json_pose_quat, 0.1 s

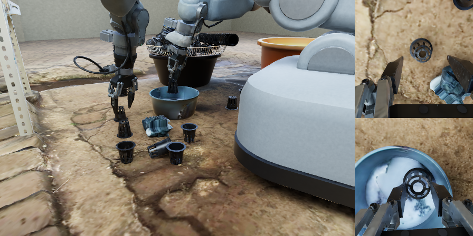R 416 -79 122, 26 1 -97, 0 -100 -1, 35. L 416 225 97, 17 0 -98, 0 -100 0, 65. Camera -176 809 402, 50 -78 -39, -84 -54 0
{"right": {"position": [0.416, -0.079, 0.122], "rotation": [0.003, -0.991, 0.002, -0.132], "gripper": 0.035}, "left": {"position": [0.416, 0.225, 0.097], "rotation": [0.001, -0.996, 0.001, -0.087], "gripper": 0.065}}

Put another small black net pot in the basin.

{"right": {"position": [0.419, -0.081, 0.105], "rotation": [-0.003, -0.992, 0.002, -0.129], "gripper": 0.026}, "left": {"gripper": 0.066}}
